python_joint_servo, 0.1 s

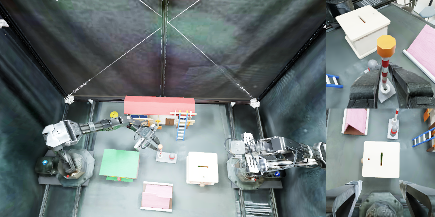R joints -1 -50 20 0 92 0, -4 -301 340, 1 45 -89, 100 0 1, 54. L joints 32 9 25 -80 57 117, 75 7 166, -53 -74 -42, -81 59 -2, 10. Camera -216 4 1238, 43 -1 -90, 2 -100 2
right.servo_j([-0.014, -0.877, 0.356, 0.007, 1.601, 0.002])
right.gripper.move(0.054)
left.servo_j([0.554, 0.151, 0.430, -1.399, 0.992, 2.039])
left.gripper.move(0.010)

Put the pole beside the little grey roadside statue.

left.servo_j([0.552, 0.172, 0.434, -1.401, 0.992, 2.044])
left.gripper.move(0.003)
